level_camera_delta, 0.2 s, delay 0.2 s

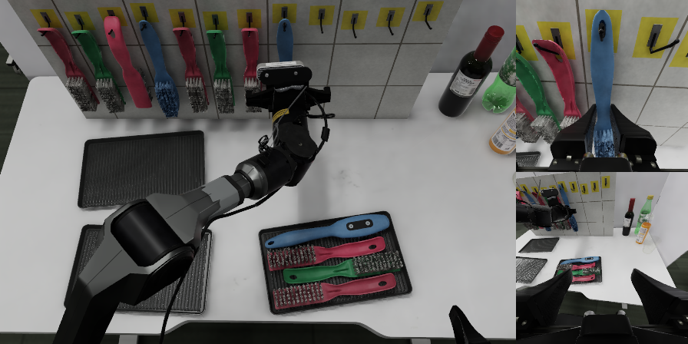R 285 595 99, -14 48 87, 99 10 10, 99. L 30 641 537, -1 24 97, 100 -2 1, 22. Camera 853, -3 89 46, 100 3 0

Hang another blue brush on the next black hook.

R500500500500500500500 L501509513501498499478
